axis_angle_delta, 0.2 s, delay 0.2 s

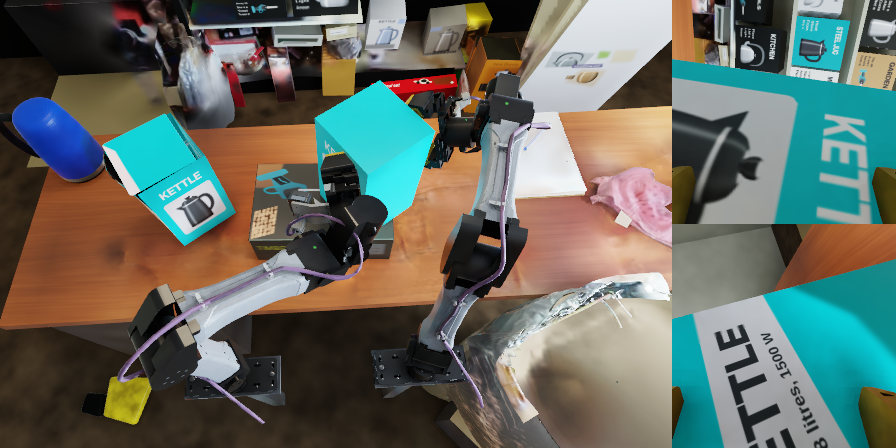R 420 -197 317, 41 83 -37, -35 -24 -91, 89. L 322 -45 313, 98 8 -17, 16 10 98, 88. Camera -118 -27 966, 46 -1 -89, -5 -100 -1

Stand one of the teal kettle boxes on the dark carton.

right position: -0.3 0.2 -0.5; rotation: 0.15 0.69 0.71 2.5; gripper: 8.8
left position: -1.1 0.8 -0.1; rotation: 0.13 0.60 -0.79 1.1; gripper: 8.9
